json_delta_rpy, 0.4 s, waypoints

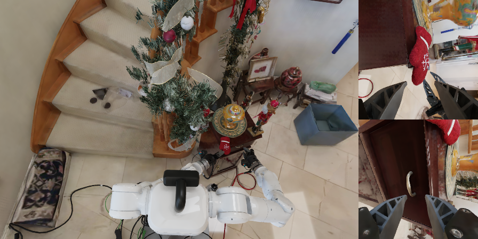R 459 -457 -14, 83 21 -51, 52 4 85, 31. L 411 -273 25, 59 -73 -34, 3 -40 92, 44. Camera -157 3 1382, 52 1 -85, 4 -100 1

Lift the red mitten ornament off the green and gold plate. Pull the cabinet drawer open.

{"right": {"position": {"x": 4.4, "y": 2.7, "z": -21.1}, "rotation": {"roll": -8.4, "pitch": -0.7, "yaw": 2.2}, "grip": 0.29}, "left": {"position": {"x": 0.1, "y": -0.1, "z": 0.1}}}
